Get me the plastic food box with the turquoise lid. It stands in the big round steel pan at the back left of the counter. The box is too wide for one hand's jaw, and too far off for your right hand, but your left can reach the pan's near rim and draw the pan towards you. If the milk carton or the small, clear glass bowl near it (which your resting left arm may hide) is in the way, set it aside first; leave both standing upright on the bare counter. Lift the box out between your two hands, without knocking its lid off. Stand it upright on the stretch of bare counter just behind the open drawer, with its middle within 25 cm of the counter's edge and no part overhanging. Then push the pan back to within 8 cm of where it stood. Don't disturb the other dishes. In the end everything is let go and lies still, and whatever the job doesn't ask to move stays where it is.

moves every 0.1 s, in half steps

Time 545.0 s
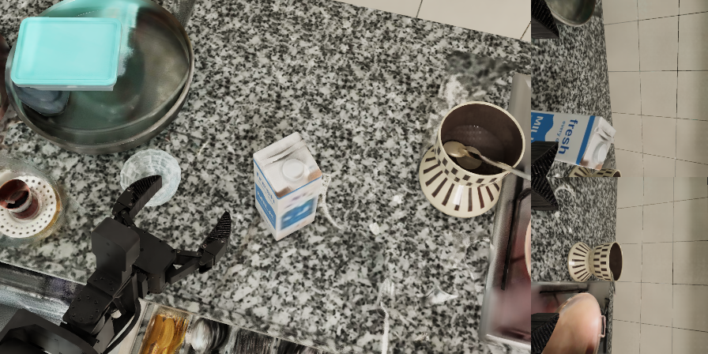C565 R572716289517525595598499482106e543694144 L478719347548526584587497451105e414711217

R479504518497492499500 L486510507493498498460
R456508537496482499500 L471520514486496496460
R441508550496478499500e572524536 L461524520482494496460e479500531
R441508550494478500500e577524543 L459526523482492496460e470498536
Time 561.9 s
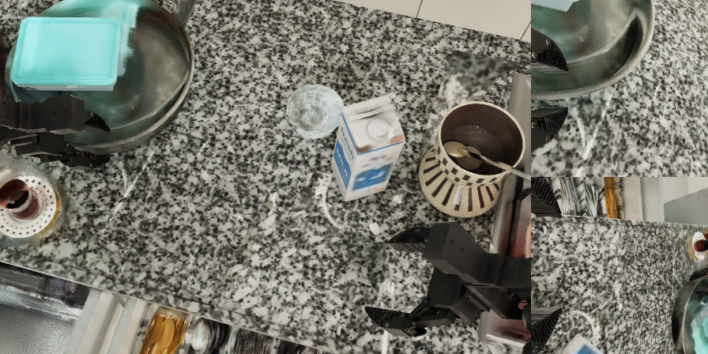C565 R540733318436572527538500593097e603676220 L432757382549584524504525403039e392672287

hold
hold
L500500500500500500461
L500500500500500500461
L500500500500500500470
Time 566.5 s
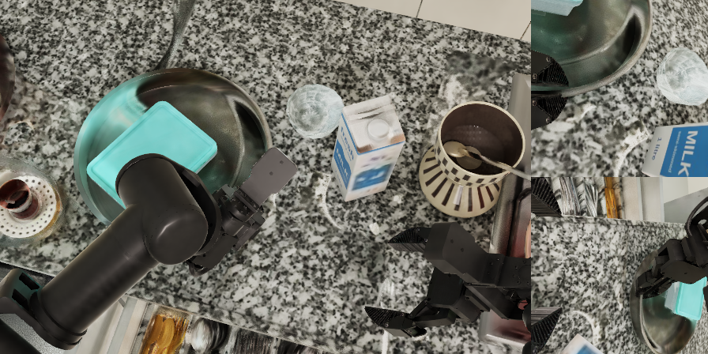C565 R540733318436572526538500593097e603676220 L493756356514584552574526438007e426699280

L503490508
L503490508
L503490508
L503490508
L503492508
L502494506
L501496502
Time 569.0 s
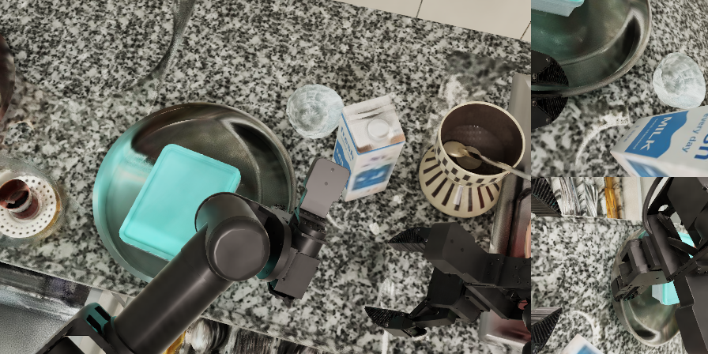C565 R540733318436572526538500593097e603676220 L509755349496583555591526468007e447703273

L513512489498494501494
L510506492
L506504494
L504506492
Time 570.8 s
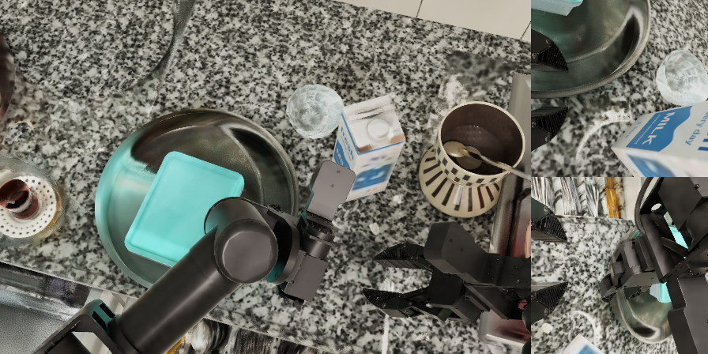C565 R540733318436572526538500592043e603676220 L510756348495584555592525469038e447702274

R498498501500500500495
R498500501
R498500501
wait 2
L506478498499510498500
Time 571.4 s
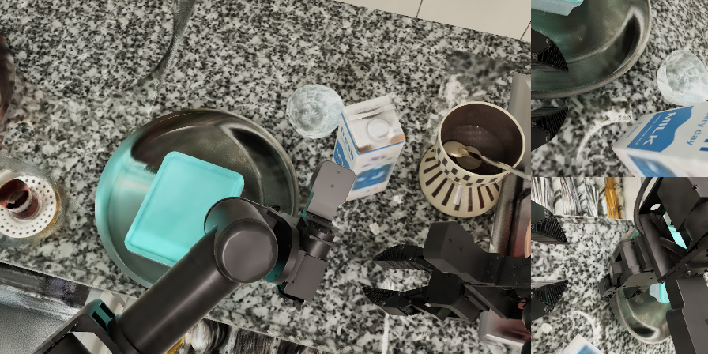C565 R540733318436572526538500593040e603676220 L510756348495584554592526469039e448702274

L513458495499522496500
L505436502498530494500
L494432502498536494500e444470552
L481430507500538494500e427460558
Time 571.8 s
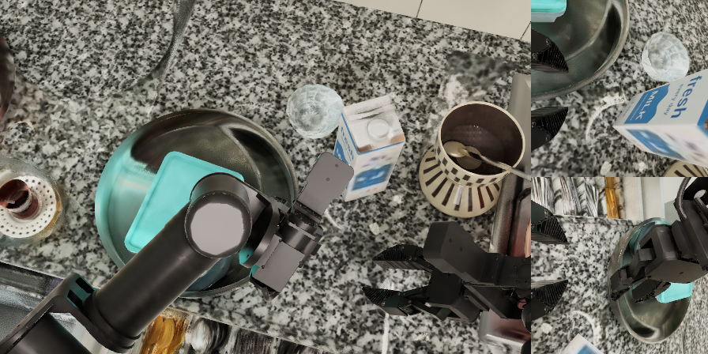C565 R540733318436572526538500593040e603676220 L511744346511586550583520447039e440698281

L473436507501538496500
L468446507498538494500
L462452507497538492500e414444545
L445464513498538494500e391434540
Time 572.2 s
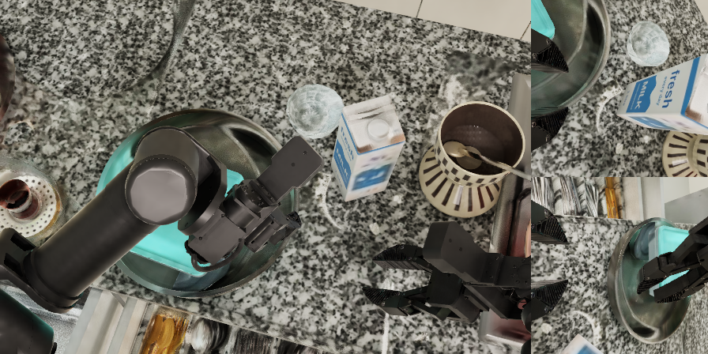C565 R540733318436572526538500593040e603676220 L506736346528586542568514428039e427690289

L435476514501538496500
R484502508 L428488513499538498500
R467502514 L425494510499540496500e372402505
R474500509 L448498508501524497500e416428502
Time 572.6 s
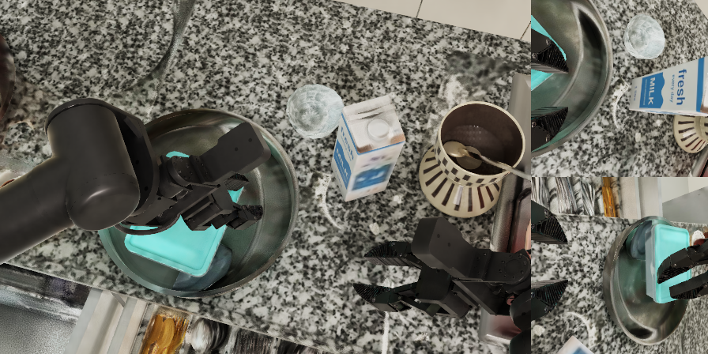C565 R536734320436572526538500592040e601677223 L493733349542585531546509412039e402674292

R464502513 L441502508500524500500
R447506523 L441502502497536497500
R452504515 L448500510500522500500
R457504515 L454502501499522498500
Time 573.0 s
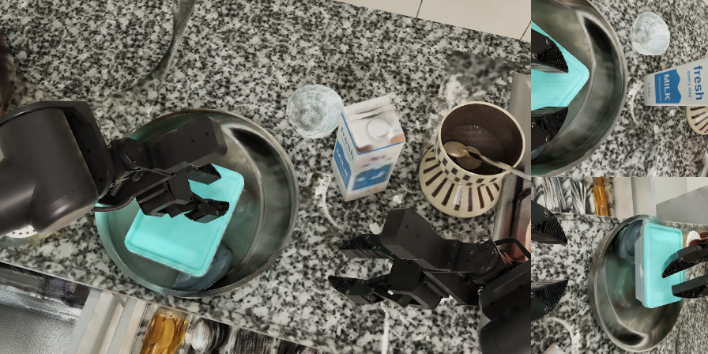C565 R528734322436572526538500593040e598679227 L483733350547585523531508405039e391664290

R449506522 L449500501496532495500
R451502517 L445504511497520499500
R455502518 L450506507497520499500
R447506525 L442502504496532495500
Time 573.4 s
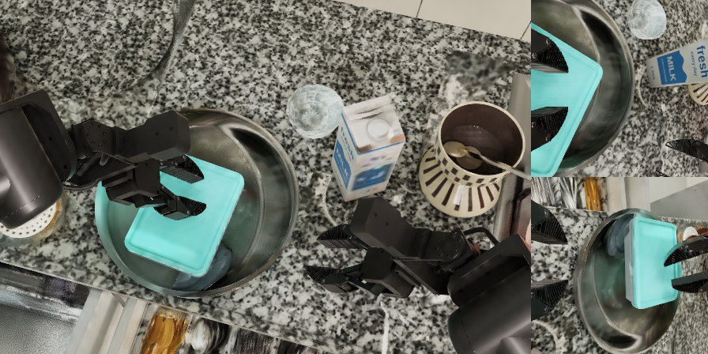C565 R518735327436572527538500592040e592681233 L474732350555583508509504400039e384659286

R450502515 L446504510499520498500
R453504517 L446506510499520498500
R447506525 L444504505496532495500
R450502515 L446508510497520499500
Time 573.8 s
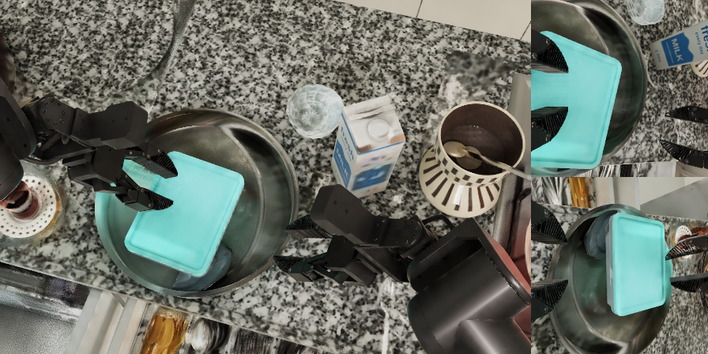C565 R507736331436572526538500593040e585683240 L463732352558582497491503400039e382658284

R459504515e464514519 L453512510497518499500
R461506520e462514520 L457512505497526497500
R448502516 L451514511497522497500
R474502511 L472510506497512499500
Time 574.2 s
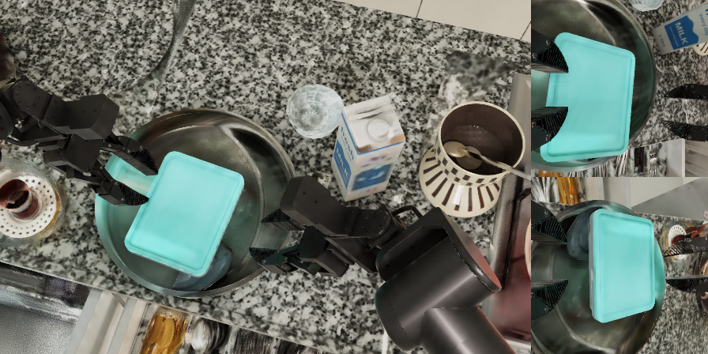C565 R499737334436572526538500593040e578685243 L456734353558580487477501403039e383660286

R482502509 L479512507498510501500
R481504511 L482512504497514499500
R475502509 L479512507499510498500
R482502509 L479510507500508500500
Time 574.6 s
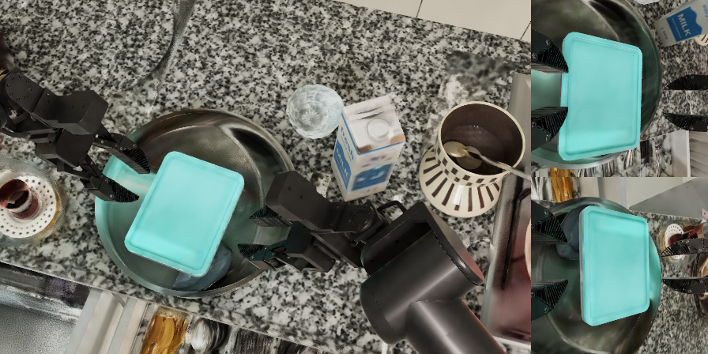C565 R495737335436572526538500593040e575685246 L452736354558579481469501405039e387662288

R487502507 L484508503498508501500
R487502507 L487508505498508501500
R487502507 L487506505500508500500
R487502507 L487506505499508498500
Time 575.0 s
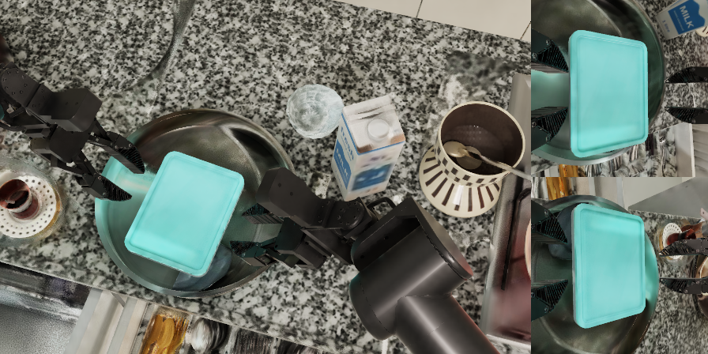C565 R492738337436572526538500593040e573685247 L450737355557579477464500407039e390663290

R491502505 L490506501
R496500501 L494504502
Re507492502
Re507492502
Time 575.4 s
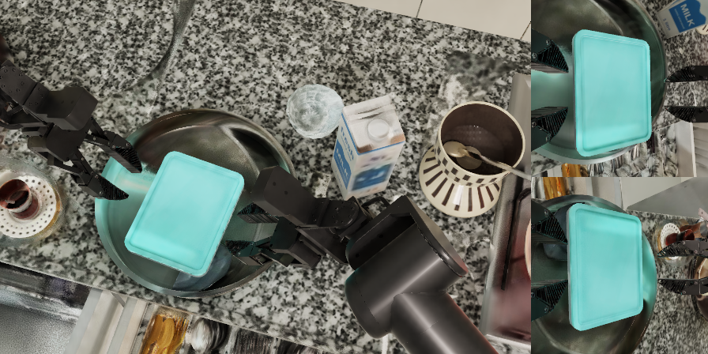C565 R490738337436572526538500593040e572685248 L449737355557578477463500407039e391664291

R505500502
R504502501
hold
hold
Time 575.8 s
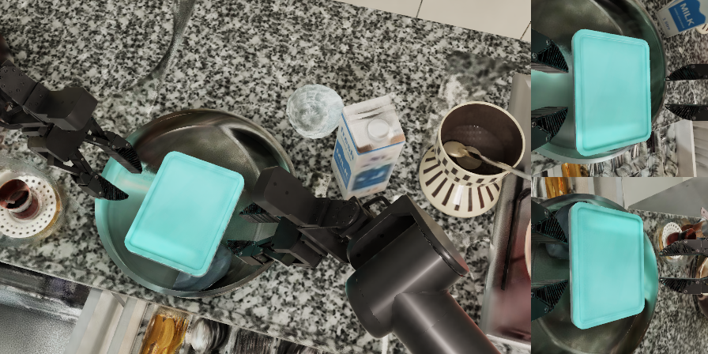C565 R491738337436573526538500593040e572685248 L449737355557578477462500407039e391664291

hold
hold
hold
R497520503 L503520497
R493540505 L507540495
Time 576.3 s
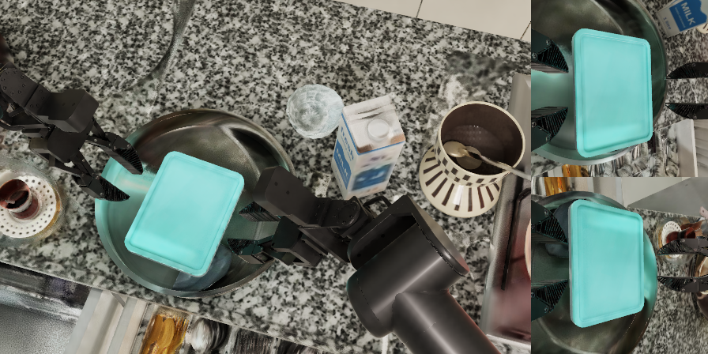C565 R491740338436572527538499592040e572685248 L449739355557578477462500407039e392665291

R488558502 L510556492
R485562501 L510560492500498500500
R482552504 L514550491
R480542505 L516540490
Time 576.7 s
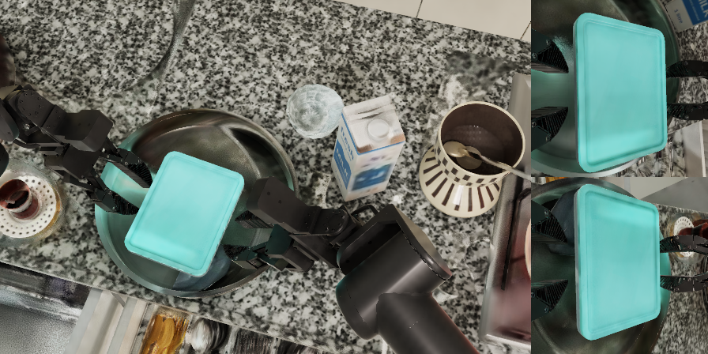C565 R488750339436572527538500592040e567687248 L452749354558578477463500407039e396669291

R477526506 L520524491
R479518505 L520514491
R480508505e488488515 L516506492
R482502504e493486515 L514502493
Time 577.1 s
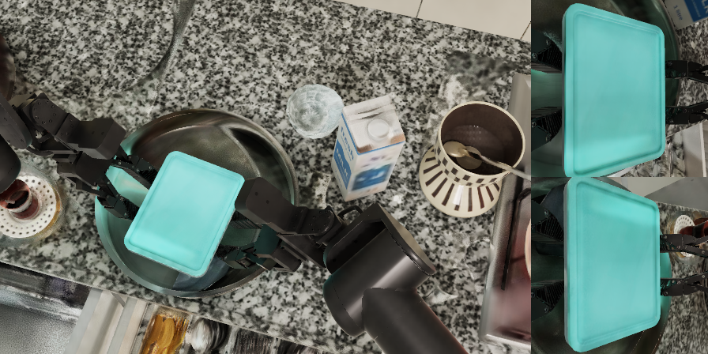C565 R485753340436572526538500592040e564687250 L455752352558579477463500407039e396670291

R491496505 L507498495
R492492501 L505494496
R492474501 L505478496
R492458501 L506462498
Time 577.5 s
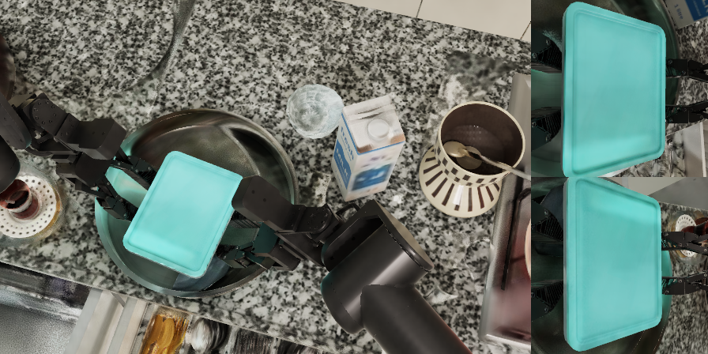C565 R485751340437573526538500592040e565686251 L455750352557579477463500407039e394669290

R493434505 L509438501
R493420505 L509426501
R493420505 L509426501
R493430505e518468515 L508434499
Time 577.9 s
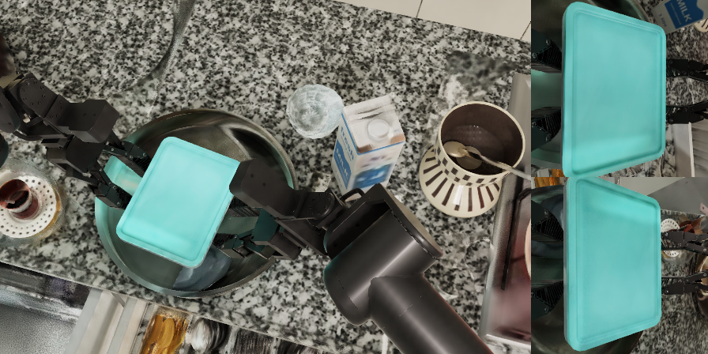C565 R484738340437573526539501592040e568682253 L455738352557579477463499407039e390664289

R494452502e514472514 L508454499
R497470503 L510470499
R496486499 L509486497
R494492500 L508492497
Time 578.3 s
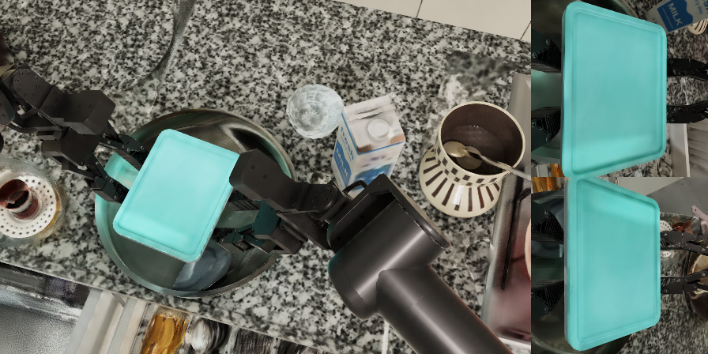C565 R485734340437573526538500592040e569679254 L455733352557579478463500407039e388662289

R494494500 L508494497
R494494500 L508494497
R494494500 L508494497
R494494500 L508494497
R494496500 L508496497
R494496500 L508496497
R494496500 L506498498
R494496500 L506498498
R494496500 L506498498
R494496500 L506498498
R494496500 L506498498
R494496500 L506498498
R494496500 L506498498
R494496500 L506498498
R521496493 L533498491
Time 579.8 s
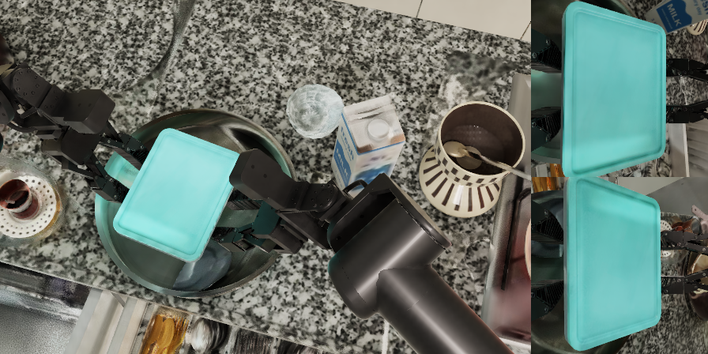C565 R485734340437573526538500592040e569679254 L455733352557579478463500407039e388662289

R550496485 L562498482
R567498479 L579498476
R567498479 L579498476
R565498479 L575498478
